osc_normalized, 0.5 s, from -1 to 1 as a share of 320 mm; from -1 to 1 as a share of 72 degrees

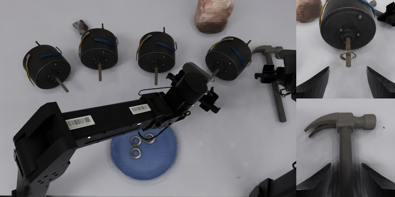R 427 -428 15, 73 -2 -68, -4 -100 -1, 43. L 336 -169 82, 64 -57 -52, -67 -74 -1, 57. Camera -3 -8 701, 43 1 -90, 0 -100 -1

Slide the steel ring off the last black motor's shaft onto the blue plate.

[-0.041, 0.002, 0.118, -0.004, 0.000, 0.004, -0.25, 0.099, -0.090, -0.066, -0.001, 0.005, 0.002, -0.07]
